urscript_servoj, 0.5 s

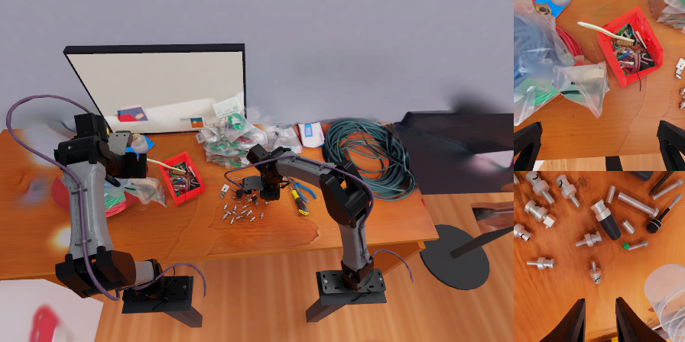R joints 40 116 85 -55 0 -45, 303 -56 63, 6 5 -100, 99 -8 6, 23. L joints 14 75 89 -79 6 12, 272 359 297, 44 0 -90, 0 -100 0, 90. Camera -199 16 977, 56 -3 -83, -4 -100 1
servoj([0.6981, 2.0212, 1.4847, -0.9524, 0.0029, -0.7894]) # right
rq_move(190) # right
servoj([0.2411, 1.3010, 1.5618, -1.3854, 0.1058, 0.2125]) # left
rq_move(0) # left

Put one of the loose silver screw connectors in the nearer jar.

servoj([0.7001, 2.1519, 1.5689, -1.0014, 0.0044, -1.0313]) # right
